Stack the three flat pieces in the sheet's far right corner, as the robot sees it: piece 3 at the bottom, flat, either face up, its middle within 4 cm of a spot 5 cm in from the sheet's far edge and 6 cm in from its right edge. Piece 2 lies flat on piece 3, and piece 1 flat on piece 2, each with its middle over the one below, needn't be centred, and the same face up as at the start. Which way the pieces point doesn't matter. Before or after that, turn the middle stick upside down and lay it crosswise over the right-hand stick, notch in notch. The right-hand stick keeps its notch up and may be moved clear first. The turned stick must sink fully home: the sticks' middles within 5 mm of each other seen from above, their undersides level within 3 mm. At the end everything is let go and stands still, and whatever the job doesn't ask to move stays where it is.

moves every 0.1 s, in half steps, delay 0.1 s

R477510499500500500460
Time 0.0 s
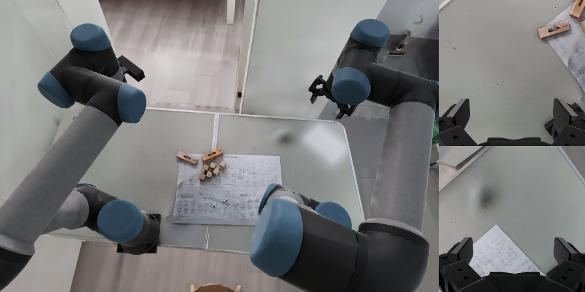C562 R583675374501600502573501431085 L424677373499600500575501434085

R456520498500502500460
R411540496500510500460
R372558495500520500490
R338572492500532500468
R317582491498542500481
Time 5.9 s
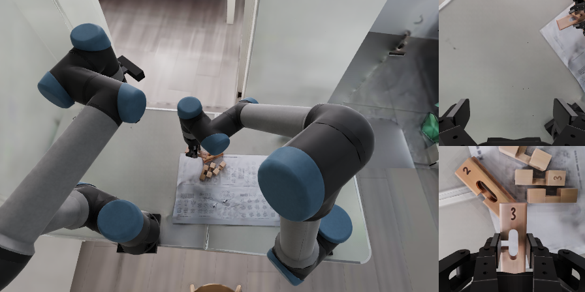C562 R477737368500600500472500404026 L424677373499600500575501434085

R723496477500426500490
R726500475500424500490
R726502475502424501490
R726514475502428501490
R724526475502430501490
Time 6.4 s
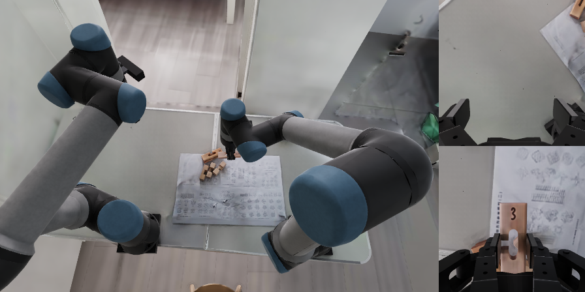C562 R511736365500600499510499401026 L424677373499600500575501434085

R700550476502442501490
R678570479500450500490
R636570483500464500490
R602566487500476500490
R566546491502486500490
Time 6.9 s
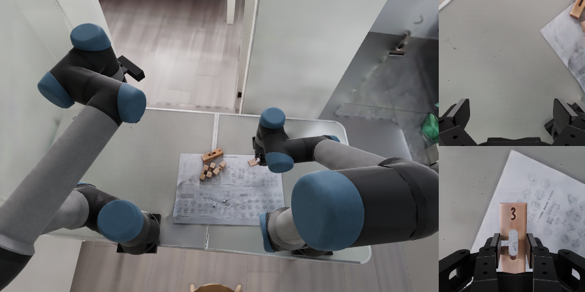C562 R540744361500600500539500408026 L424677373499600500575501434085

R540530495502494500490
R522516497
R512508499
R506504501
R504502501
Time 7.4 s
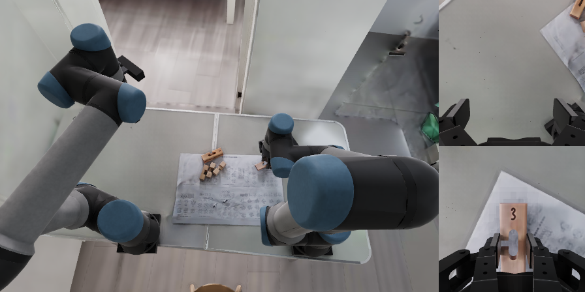C562 R546748361500600500542500409026 L424677373499600500575501434085

hold
hold
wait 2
R500506500500500498490
R500514500501498496490
R498518500
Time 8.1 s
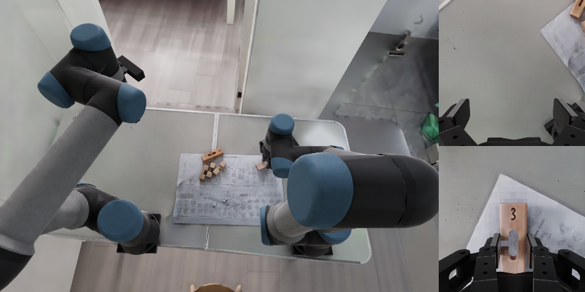C562 R546749361500600501542500409026 L424677373499600500575501434085

R498520500
R498516499
R498512499
R498506499
R498504499
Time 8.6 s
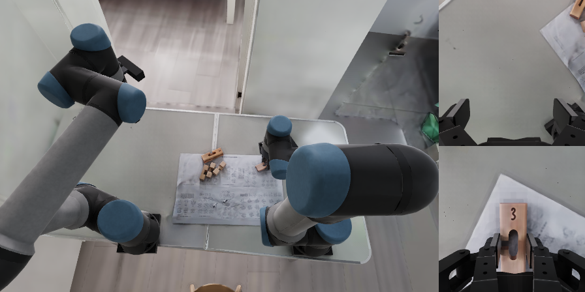C562 R546751361502600501543500410026 L424677373499600500575501434085

hold
hold
hold
R498500500500500500514
R500498500500500500514
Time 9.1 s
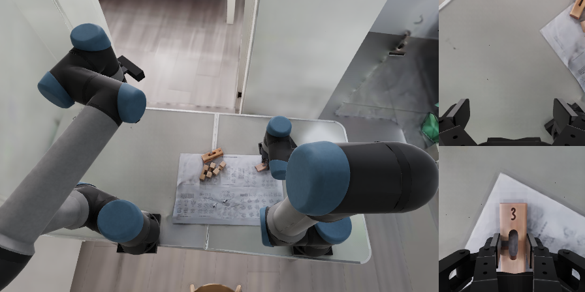C562 R546752361502600501543500410026 L424677373499600500575501434085

R500478500500500500512
R500456500500500500512
R467432508500500500506
R432412516
R385426527
